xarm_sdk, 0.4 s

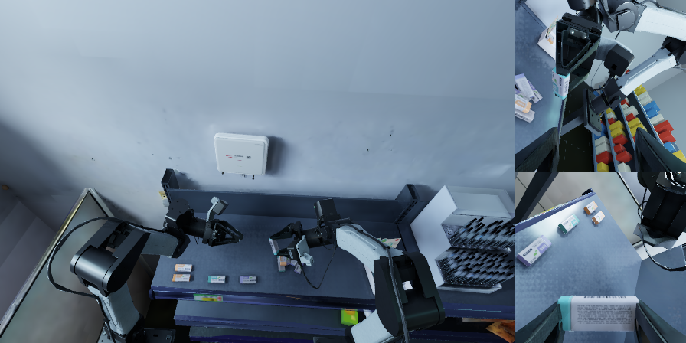R 259 -88 130, -7 92 -39, 60 36 72, 52. L 258 37 173, -20 -98 0, -58 12 80, 57. Camera -110 -20 887, 67 1 -75, 4 -100 3
right.set_servo_cartesian([258.9, -87.8, 130.3, 118.7, -34.9, 167.2])
right.set_gripper_position(453)
left.set_servo_cartesian([257.7, 37.5, 173.5, 90.1, -36.5, -11.8])
left.set_gripper_position(491)

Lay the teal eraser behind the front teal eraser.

right.set_servo_cartesian([238.8, -53.7, 161.4, 94.1, -6.3, 190.9])
right.set_gripper_position(350)
left.set_servo_cartesian([258.2, 21.4, 173.9, 90.1, -67.5, -10.7])
left.set_gripper_position(490)
